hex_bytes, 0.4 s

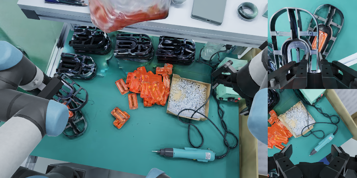R 250 478 143, 0 100 -3, 65 -2 -76, 85. L -287 685 209, 8 100 -5, -57 1 -82, 18. Camera 787, 0 94 33, 100 0 0

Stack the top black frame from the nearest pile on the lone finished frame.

800800800800800800001906A0A8EC7C67C19F1FFC
